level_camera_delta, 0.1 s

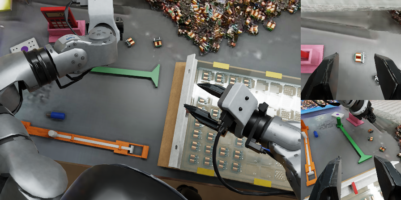R 84 557 136, -79 35 51, 54 1 84, 41. L -98 654 338, -4 72 69, 100 2 4, 43. Camera 724, 0 97 23, 100 0 0

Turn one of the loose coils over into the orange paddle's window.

R500500500500500500499 L504501504498501499499
